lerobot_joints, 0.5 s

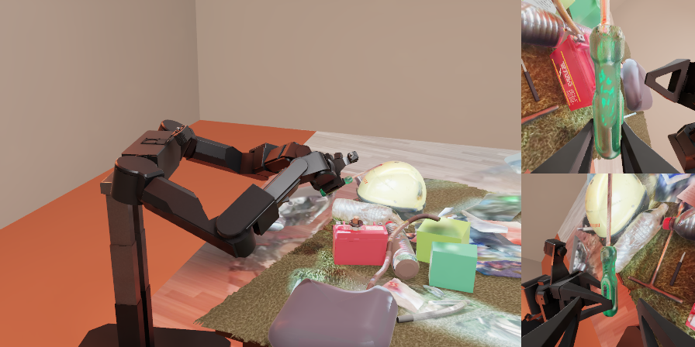R joints -77 25 53 -82 -107 -27 58, 689 -22 233, 32 80 -51, 44 -60 -67, 55. L joints 63 -30 -49 96 112 34 -37, 668 33 174, 48 -80 -36, -32 -54 78, 24. Torso joints 120. Base. Camera 672 -1692 853, -12 93 -34, 99 13 0
{"right_j1.pos": -76.7, "right_j2.pos": 25.0, "right_j3.pos": 52.9, "right_j4.pos": -81.8, "right_j5.pos": -107.1, "right_j6.pos": -27.0, "right_j7.pos": 58.3, "right_grip.pos": 55, "left_j1.pos": 63.0, "left_j2.pos": -29.6, "left_j3.pos": -49.1, "left_j4.pos": 95.7, "left_j5.pos": 112.1, "left_j6.pos": 34.0, "left_j7.pos": -37.1, "left_grip.pos": 24, "t1.pos": 120.0, "forward.pos": 0.0, "left.pos": 0.0, "turn_left.pos": 0.0}

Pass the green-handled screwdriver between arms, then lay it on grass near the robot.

{"right_j1.pos": -76.1, "right_j2.pos": 19.0, "right_j3.pos": 55.1, "right_j4.pos": -75.1, "right_j5.pos": -104.1, "right_j6.pos": -22.1, "right_j7.pos": 55.6, "right_grip.pos": 56, "left_j1.pos": 63.0, "left_j2.pos": -29.6, "left_j3.pos": -49.1, "left_j4.pos": 95.7, "left_j5.pos": 112.1, "left_j6.pos": 34.0, "left_j7.pos": -37.1, "left_grip.pos": 10, "t1.pos": 120.0, "forward.pos": 0.0, "left.pos": 0.0, "turn_left.pos": -0.1}
